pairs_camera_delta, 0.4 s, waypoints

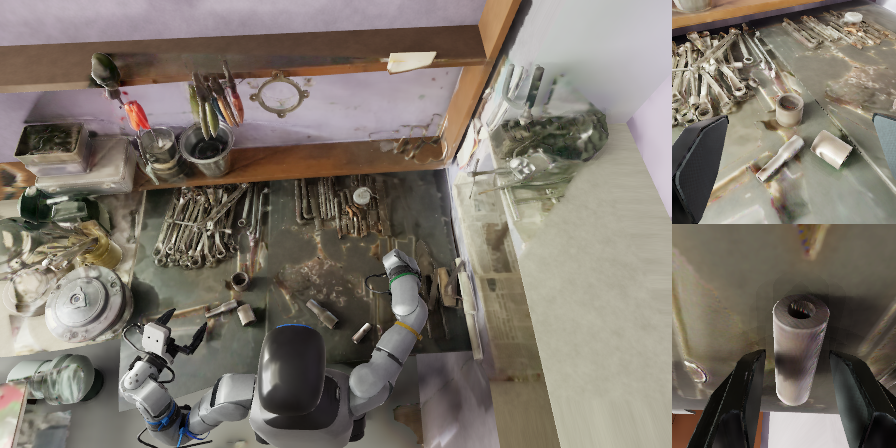R 188 242 1132, 4 74 67, 99 -14 10, 37. L -343 221 928, 37 -64 68, 93 33 -19, 82. Camera 1119, 2 -49 -87

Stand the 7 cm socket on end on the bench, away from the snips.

R: position x=-1 y=+6 z=+6 rotation rx=+0.0 ry=-0.5 rz=+0.4 grip=-23
